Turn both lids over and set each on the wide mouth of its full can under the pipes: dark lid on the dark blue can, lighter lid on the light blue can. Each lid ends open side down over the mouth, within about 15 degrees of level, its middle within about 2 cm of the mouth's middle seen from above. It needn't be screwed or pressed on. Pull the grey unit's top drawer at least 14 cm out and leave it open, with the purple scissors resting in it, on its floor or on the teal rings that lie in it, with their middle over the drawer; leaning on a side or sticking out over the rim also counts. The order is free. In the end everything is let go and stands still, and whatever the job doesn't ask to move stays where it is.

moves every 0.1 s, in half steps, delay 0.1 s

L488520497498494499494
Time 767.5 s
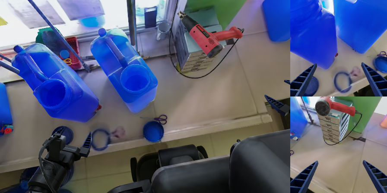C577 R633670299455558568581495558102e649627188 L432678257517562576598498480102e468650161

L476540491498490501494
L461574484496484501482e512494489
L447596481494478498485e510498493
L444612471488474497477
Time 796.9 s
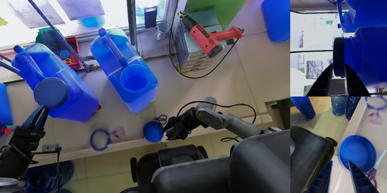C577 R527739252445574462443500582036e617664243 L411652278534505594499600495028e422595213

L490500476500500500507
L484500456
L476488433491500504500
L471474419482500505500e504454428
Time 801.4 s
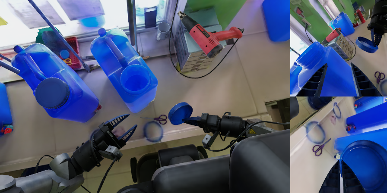C577 R546706271413547516460416536004e655639224 L491668268576511564550553431053e423597216

R539466532530504511498e483508408 L578512504484510483500
R532472526522506509498 L551512504487506488500
R544466536530510511498 L579512506482510482505
R550448544546508515498 L606520514474512476505
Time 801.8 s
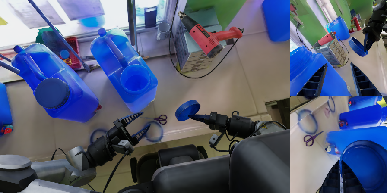C577 R552701276411539525465408520004e653640213 L503670269581509559550542424054e425603225

R556452545542512514498 L631518515472518469500
R551460540534510512498 L627518516471516471500
R535470529524506509498 L607516518474514476500
R523480521517506507498 L589510517475514478500
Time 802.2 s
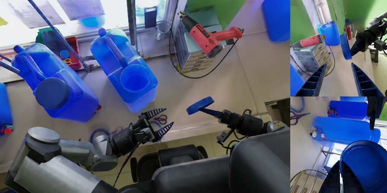C577 R562691284410520538475404492004e644644200 L530674272588503547546512412057e433616241

R509488511509504505498 L561508513483510487500
R503496505 L540502512490508491500
L517502507495504494500
L505500504e499506496
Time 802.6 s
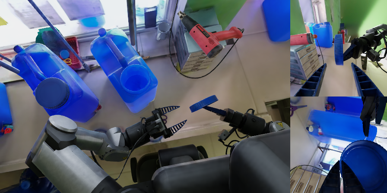C577 R563690285410518540476403489004e642645199 L539676274591500541541500409057e438621248

hold
L497500503
hold
hold
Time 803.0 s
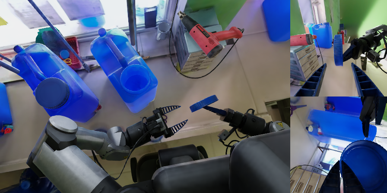C577 R563690285410517540477403489004e642645198 L540675274591500541541500409057e439622248

L514502510
L530506517
L544504519500502500494
L546502520500502500494
L537498517502502501491
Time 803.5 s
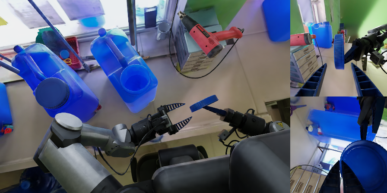C577 R563690285410517540477403489004e642645198 L547677278591501541541499409053e442624250

L528498512502502501494e506514500
L515498506500500500460e498512493
L503498503501500498460
L500500500500500500467
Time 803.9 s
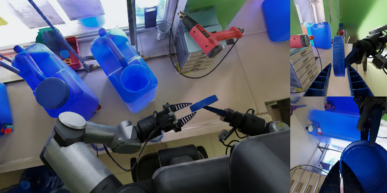C577 R563690285410517540477403489004e642646198 L550676280591500540540500409026e443626251

L500500500500500500476
L500500500500500500476
L500500500500500500476
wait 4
R500500500500500500514
R500500500500500500514
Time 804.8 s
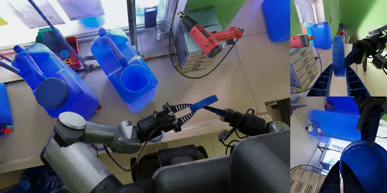C577 R563690285410517540477403489006e642646198 L550676280591500540540500409026e443626251

R500500500500500500510
hold
hold
hold
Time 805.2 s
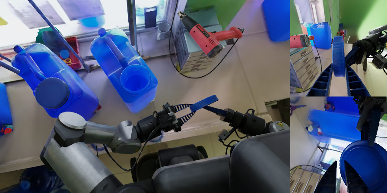C577 R563690285410517540477403489016e642645198 L550676280591500540540500409026e443626251

hold
R522496490
R541492481
R568492474493502504508
R584490470485504510508
R562496487471506521505 L481482501511498505490
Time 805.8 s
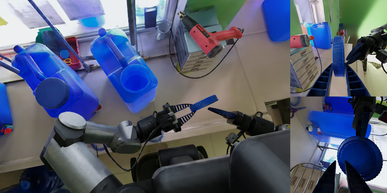C577 R575686281410514541482402494023e644642196 L550676280591500540540500409026e442625250

R532500505460508530500 L465466500524498511490
R511502518459508534500 L441442502537498517490
R507502521459508534500e493520517 L425428501547496524490
R505502524459510534500e491522518 L416420503550494527490e438410428
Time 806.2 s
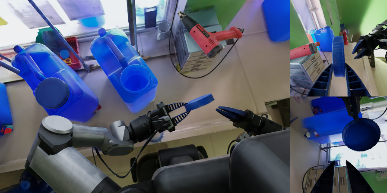C577 R580686283410505544506403525024e645642198 L539665280590501543541528413026e434615243

R506498531460512536500 L415418500550494527490e445410415
R503502532460508536500 L413418504552492528490
R501502534460508536500 L413420504552490530490
R500502535460508536500 L411426505549490531490
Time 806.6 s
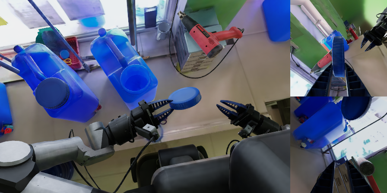C577 R582686290414495551534421551024e644645202 L521649280588503548535566433026e425597225

R500504535460508536500 L408428507549490531490
R500504537461508534500 L402442513546488534490
R499504539458508536500 L395452518544486536490
R501504540460508536500 L385470525540484541490
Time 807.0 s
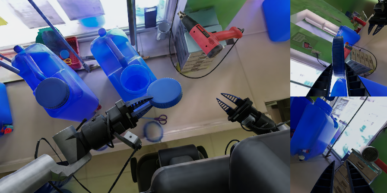C577 R582686297419490558554447566024e643648205 L504638281584506555521588458026e424586206

R499504539461508534500e486516513 L380482528537482544490
R498504541460508536500e487516511 L391492525528484539490
R500500542462508537500 L407498521522486533490
R500502542462508537500 L435498515516490523490
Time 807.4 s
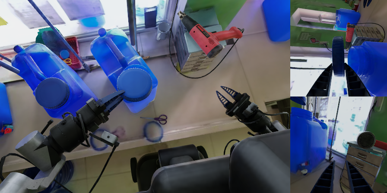C577 R583687306428487568569491572024e641650208 L478636287572516567494598483026e426582191

R499504539462508537500 L457498511512494516490
R497504541462506537500 L482498505506498508490
R497502541462506537500 L496498501
R497502541462506537500
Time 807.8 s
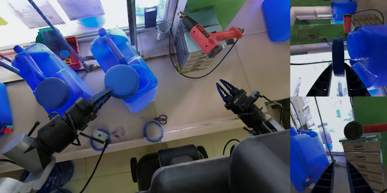C577 R584688314435488575571527566024e641651211 L473636288569518570488598487026e427582189

R497502539462506537500
R497502539462506537500
R495502538462506539500
R493502538462506537500e500504515
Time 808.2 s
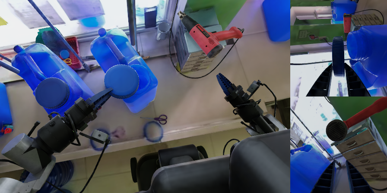C577 R585689322442494581561563548024e642652214 L473636288569518570488598487026e427582189

R493500538462506537500
R497498539464506538500
R496500536464506538500
R492502533464506538500
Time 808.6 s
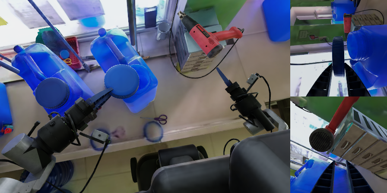C577 R585690331448503586537591519024e643651218 L473636288569518570488598488026e427582189

R491500533464506538500
R490500526468504532500
R491498522473502528500
R492498514480502519500
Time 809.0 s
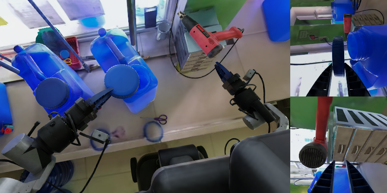C577 R584691336450512586512599494024e645650222 L473636288569518570488598488026e427582189

R493498510488502511500
R496498505494500507500
R497498503
hold
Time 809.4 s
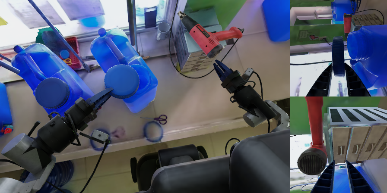C577 R583691338450514586507599488024e646650224 L473636288569517570488598488026e427582189

hold
hold
L515510513500500500509
L530518525
L546528534
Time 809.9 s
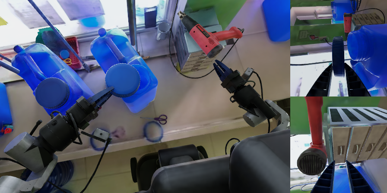C577 R583691338450514585507599488024e646650224 L476637291569517570487599489026e426582192

L552532538
L540532526
L525528515
L510528509
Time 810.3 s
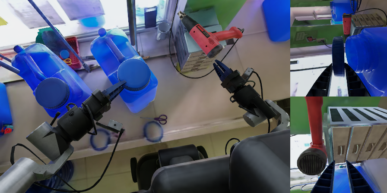C577 R583691338450514585507599488024e646650224 L484642297570517570488599489026e424584202

L503530503
L493522494
L487512488499500498500
L486506490
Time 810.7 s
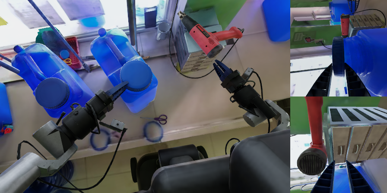C577 R583691338450514585507599488024e646650224 L484645296570516570488599489026e424585205

L488506492
L489508495503498497500
L492512498506498493500
L494522498505498491500
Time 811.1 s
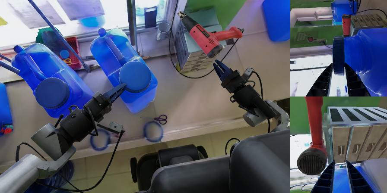C577 R583691338450514585507599488024e646650224 L483645295570513570490599492026e424586206

L494524498507500490500
L497526497510500488500
L497528497510500488500
L499522498502500492500
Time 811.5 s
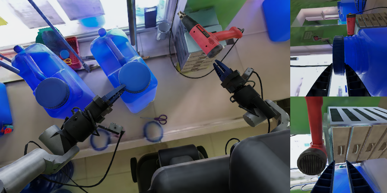C577 R583691338450514585507599488024e646650224 L482649295571500570499600501026e423591215

L499512498
hold
hold
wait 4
L498504499500500500514
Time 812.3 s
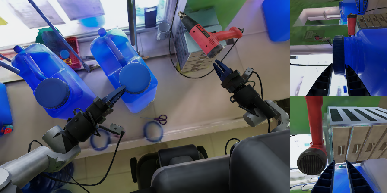C577 R583691338450514585507599488024e646650224 L482650295571499570500600501026e423593217

L497506497500500500510
L482504482497500503507
L470500468494500507500
L449482454490498514500
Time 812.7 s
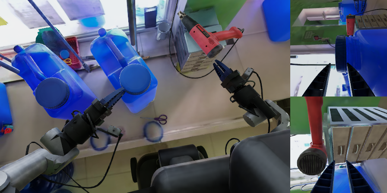C577 R583691338450514585507599488024e646650224 L478651291571503571498600498037e424590211

L441466443485500516500
L444458455489498516500
L459454467494498513500
L481470486500500506500
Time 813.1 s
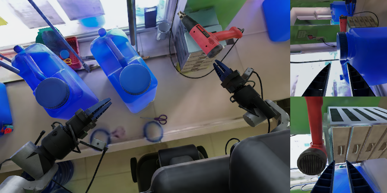C577 R583691338450514585507599488024e646650224 L469646281570516570490599487037e425584194

L494488500
hold
hold
hold
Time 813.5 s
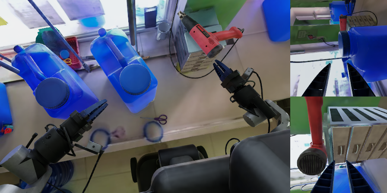C577 R583691338450514585507599488024e646650225 L467643280569517570488598487037e427582189

R492504512
R484506527
R477508537
R473510542
R474508538
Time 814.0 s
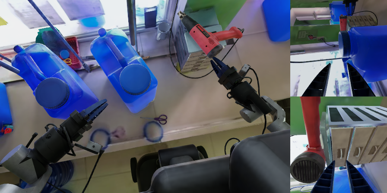C577 R580692343450514585507599488024e644652229 L467643280569517570488598488037e427582189

R477506535
R484506527
R486504521
R490502512502500501476
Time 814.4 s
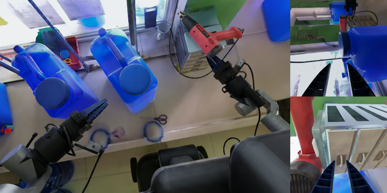C577 R576694350450514585507599488024e640654235 L467643280569517570488598488037e427582189

R494500505502500501476
R500500500500500500489
R499496502502500501493
R498496501502500501493
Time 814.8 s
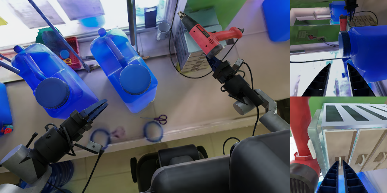C577 R575694351450514585507599488009e639655235 L467643280569517570488598488037e427582189

R498496501502500501493
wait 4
R504498480
R508498459
R513498435
R514500423
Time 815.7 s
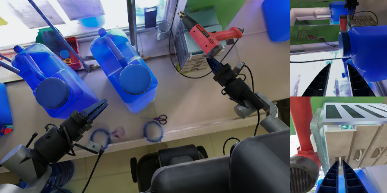C577 R576694343450514586507599488009e641654229 L467643280569517570488598488037e427582189

R516500417
R516500415
R516500415
R516500415
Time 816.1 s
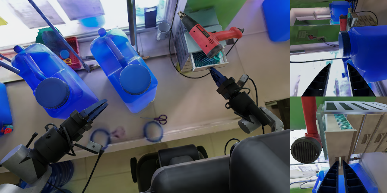C577 R579694329450514586507599488009e643651217 L467643280569517570488598488037e427582189

R516500417
R518500418
R516500421
R515500425
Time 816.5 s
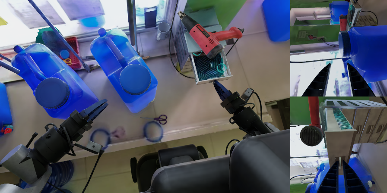C577 R582695313450514586507599488009e645646205 L467643280569517570488598488037e427582189

R512500445e496478455
R509498463e495484467
R505498483
R502498494
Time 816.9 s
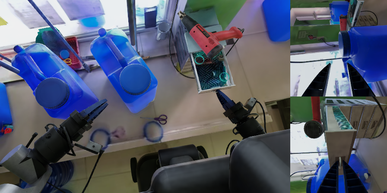C577 R584695303450514585507599488009e645642198 L467643280569517570488598488037e427582189

hold
hold
R502498499500500500517
R502498499500500500517
R500500500500500500512
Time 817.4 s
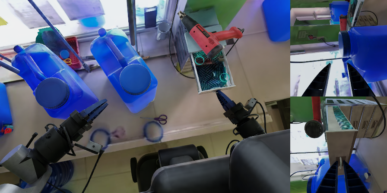C577 R584694303450513585507599489017e645642197 L467643280569517570488598488037e427582189

R503508497
R502506499
R501504498
hold
R505504476
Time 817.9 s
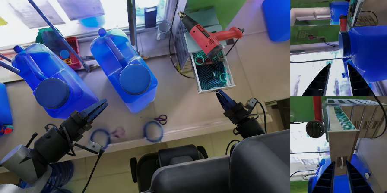C577 R584694303450513585507599489024e645641197 L467643280569517570488598488037e427582189

R509502453
R498514443509484484507
R485522444519470470507
R474534459524466467512
